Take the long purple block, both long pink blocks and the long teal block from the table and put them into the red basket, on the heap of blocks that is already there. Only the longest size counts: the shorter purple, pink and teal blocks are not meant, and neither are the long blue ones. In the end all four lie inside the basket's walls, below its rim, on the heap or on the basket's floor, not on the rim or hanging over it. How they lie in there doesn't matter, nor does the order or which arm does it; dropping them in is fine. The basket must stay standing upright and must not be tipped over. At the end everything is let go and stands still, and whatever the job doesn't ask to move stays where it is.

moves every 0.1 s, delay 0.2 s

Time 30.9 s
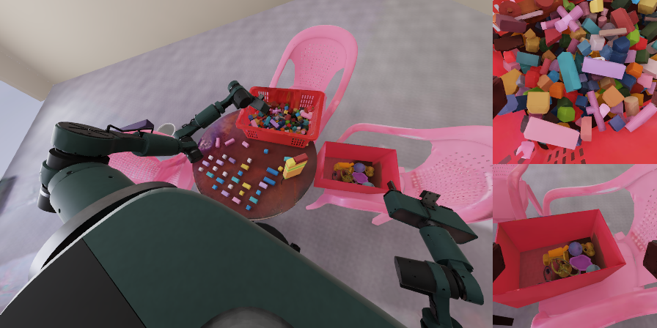C565 R615641280538553576589500455086e576634160 L487658409530587538580499440085e412614333 E533569

L404490509492472508500e475496503
L440492502495483505500e484497501
L477497500498494502500e494499500
L496501500
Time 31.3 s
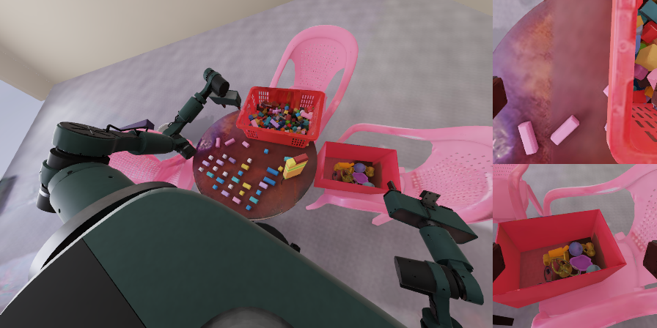C565 R615641280538553576589500455086e576634160 L446654414503594534597505477086e404612334 E533569

hold
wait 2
L481531490493496500500e492507492
L436596461479488500500e475519474
L402633430470481500500e462525460
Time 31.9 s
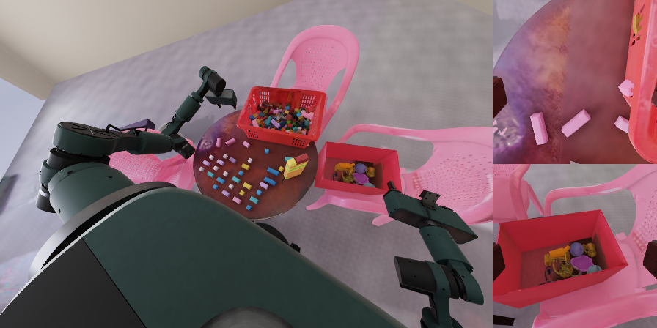C565 R615641280538553576589500455086e577634160 L444659413503595531598504479086e399614331 E533569

L438579451482488500500e476514475
L462542468491493500500e485507484
L479523483495495499500e492504491
L493508493
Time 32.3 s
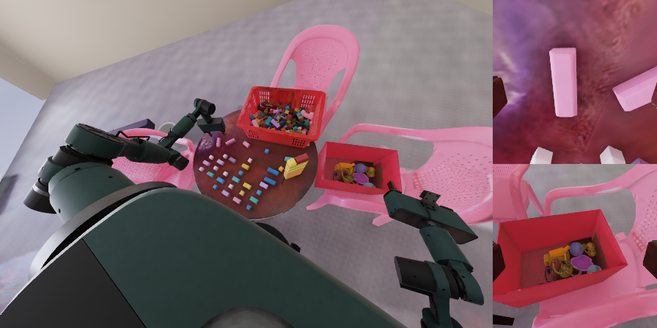C565 R614641280538553576589500455086e576634159 L415697393500600502600500497086e391620322 E533569

hold
hold
hold
hold
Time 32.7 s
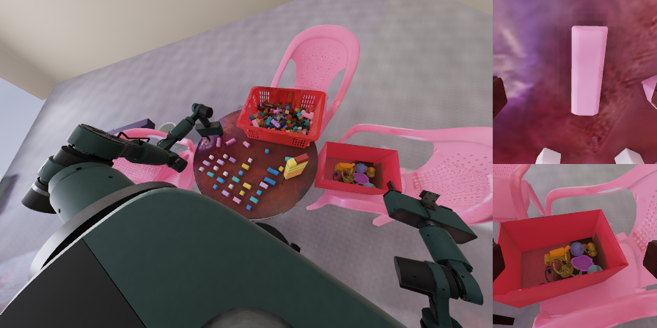C565 R614641280538553576589500455086e576634160 L412700390500600499600500500086e390621321 E533569

L504504499500502500465
L507509498501503500465
L504511499501502501480
L501512500500501500495
L500507500
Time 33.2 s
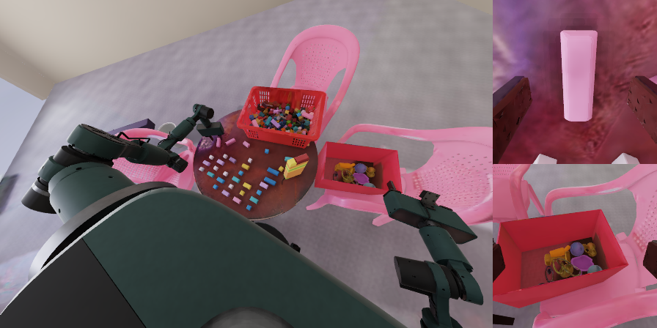C565 R614641280538553576589500455086e576634160 L414702390500600500600500497053e390621321 E533569

L501507500
L501510500
L501506500
L501504500500500500484
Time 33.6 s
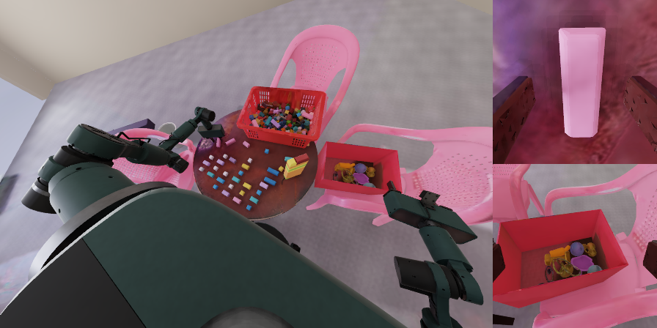C565 R614641280538553576589500455086e576634159 L414706390500600500600500497052e391621321 E533569

L500505500500500500484
L500503500500500500471
L501501500500500500475
L501500501500500500490
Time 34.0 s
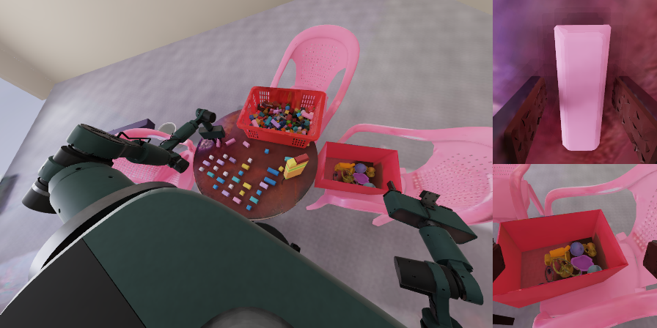C565 R614641280538553576589500455086e576634159 L414708389500600500600500497023e392621321 E533569

L500500500500500500491
L500500500500500500491
L500500500500500500491
L501495500
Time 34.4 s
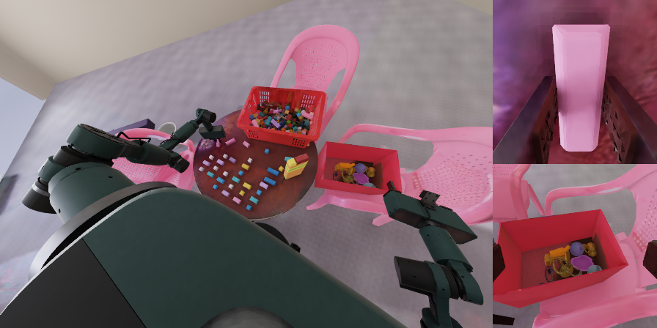C565 R614641280538553576589500455086e576634159 L414708390500600500600500497023e392621321 E533569

L500489500
L500487500
L500487500
L500487500
L500487500
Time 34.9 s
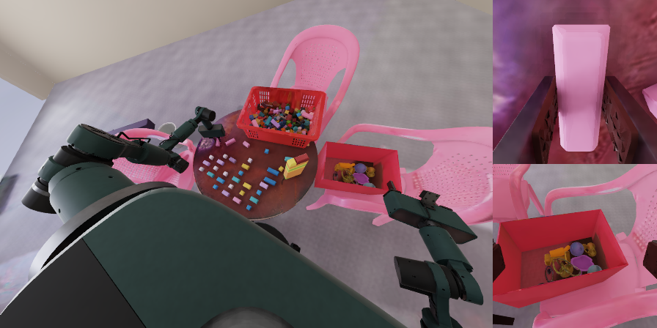C565 R614641280538553576589500455086e576634160 L415703390500600500600500496023e391621320 E533569

L500493500
hold
hold
hold
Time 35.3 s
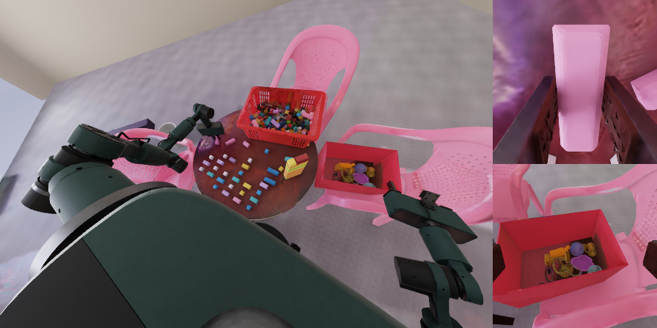C565 R614641280538553576589500455086e576634160 L415700390500600501600500496023e391620321 E533569

L520476523506506498490e509497508
L560418567521519494490e527489523
L582369591533526492490e538482532
L549416552520514495490e524488520
L525449526511507497490e514491512
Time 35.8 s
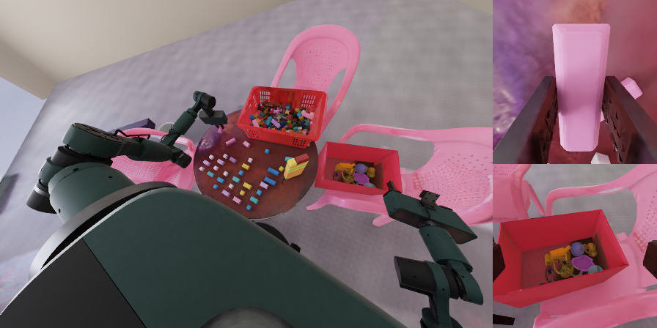C565 R614641280538553576589500455086e576634159 L435669413510596526596497472023e397618326 E533569

L514471514507505499490e508496506
L505489505503501499490
hold
hold
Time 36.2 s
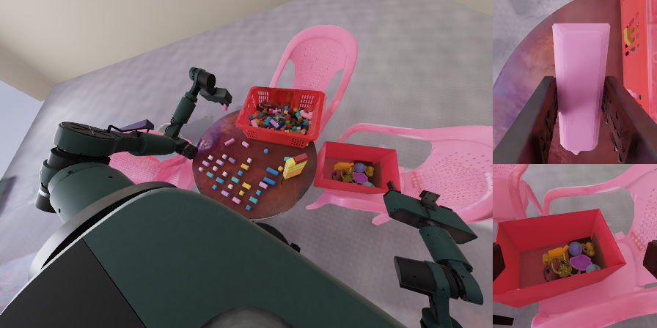C565 R615641280538553576589500455086e576634160 L442655420515592536594498465023e403615331 E533569

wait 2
L515502504501502500490e508499502
L555505512505508498490e528496506
L598502518510516497490e548492508
L622493515514520497490e559486508
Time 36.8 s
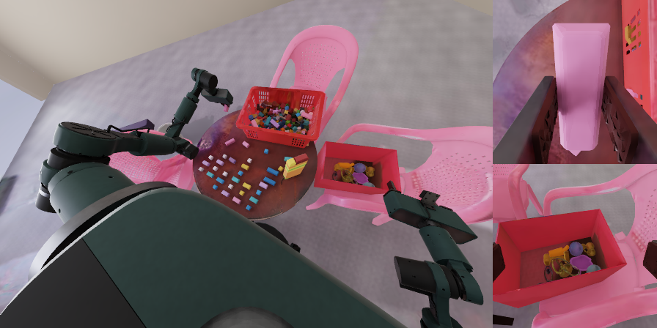C565 R615641280538553576589500455086e576634159 L451657422517591538592499461023e410613333 E533569

L617484507514520497490e555484506
L580485501510514498490e537487503
L533491500504505499490e515495501
L506497500
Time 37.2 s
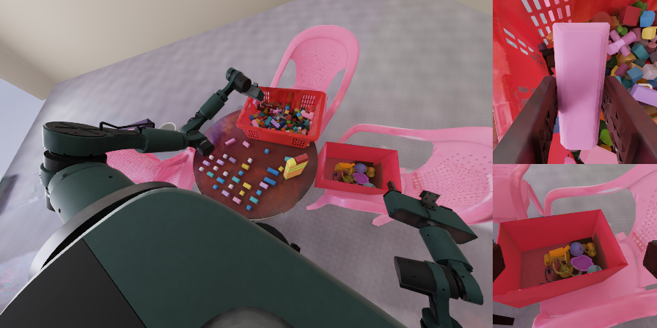C565 R615641280538553576589500455086e577634160 L497652426533582547578504438023e427609334 E533569

hold
hold
hold
hold
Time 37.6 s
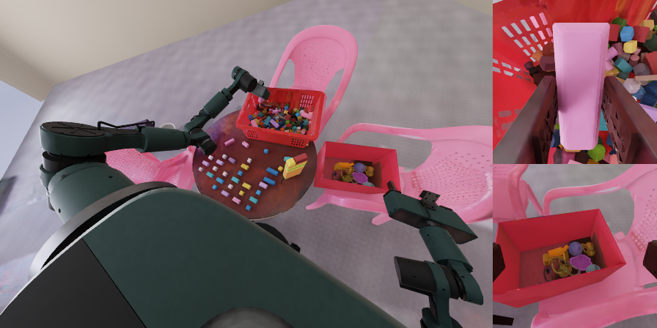C565 R615641280538553576589500455086e576634160 L499652426533582547578505437023e430608335 E533569

L499499500500500500528
L499498500500500500528
L499498500500500500516
hold
hold
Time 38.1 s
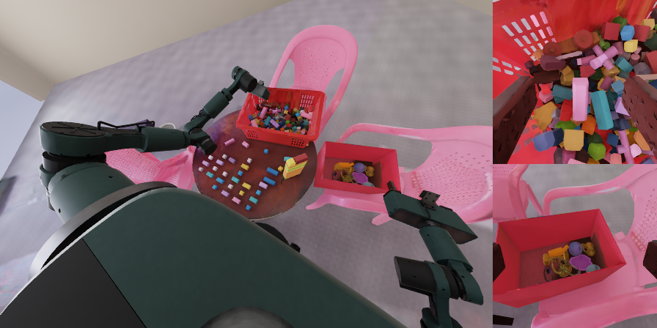C565 R615641280538553576589500455086e576634160 L498652425533582547578505438050e430608335 E533569

hold
hold
hold
L484506499499501501500e489505499
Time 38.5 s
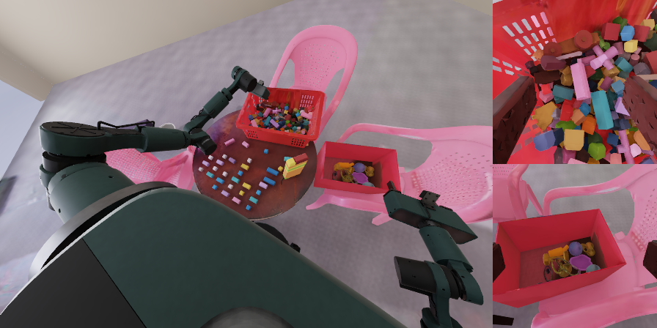C565 R615641280538553576589500455086e576634160 L498652425533582547578505438050e426609335 E533569

L445519493496505506500e462512500
L405527483492510512500e434514499
L385522470491515515500e417510495
L387511461491520516500e413501492
L410501460493520515500e428492492
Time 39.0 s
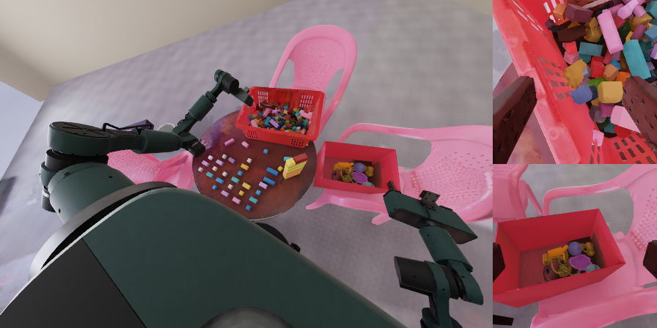C565 R615641280538553576589500455086e577634160 L464659419526590535566510426050e407611334 E533569

L445498471495514510500e455492494
L479499488498505504500e483496498
L496500498
hold
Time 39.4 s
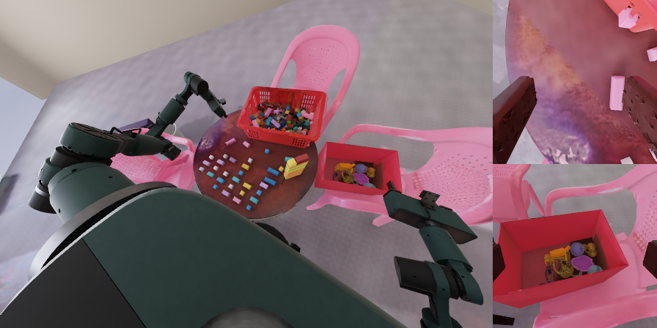C565 R614641280538553576589500455086e576634160 L438658407518595523548512413050e386610332 E533569

hold
hold
L500526493497500500500e504508494
L496581473490498502500e512525478
L491618449485497505500e518535465
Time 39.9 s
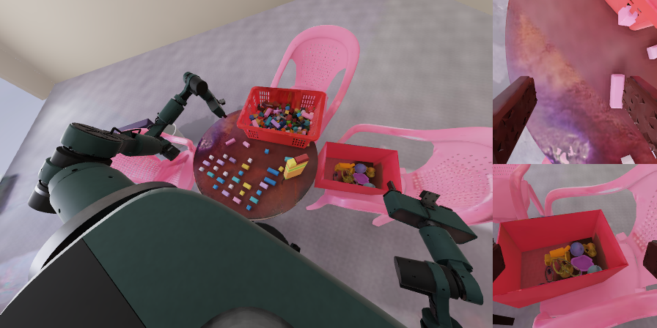C565 R614641280538553576589500455086e576634160 L439662407519595523548511413050e386613329 E533569

L492597448488499504500e515528468
L496541475495500502500e506512485
L500508495
hold
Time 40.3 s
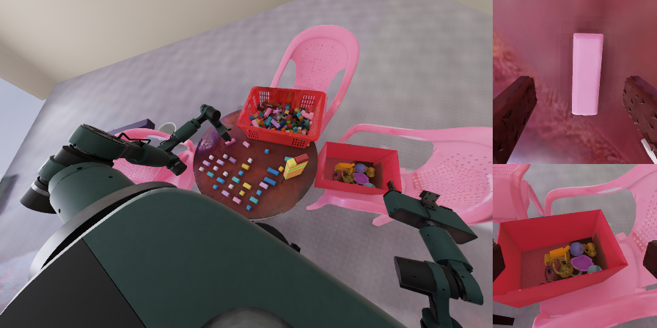C565 R615641280538553576589500455086e576634160 L435699388513599506549499413050e390622320 E533569

hold
hold
L502505499500502500500
L505510498499504499500
L504507498
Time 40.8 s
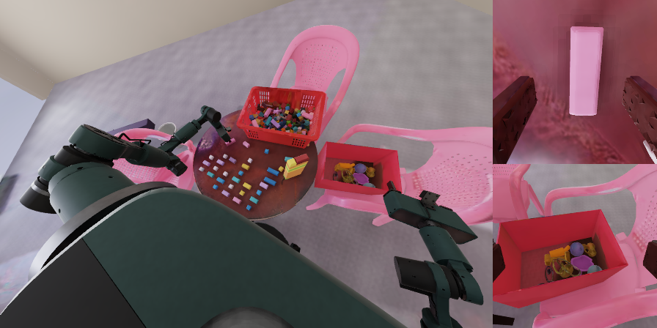C565 R615641280538553576589500455086e576634160 L435699389513599507549500413050e391622320 E533569

L502508499
L501512500
L500508500
L500507500
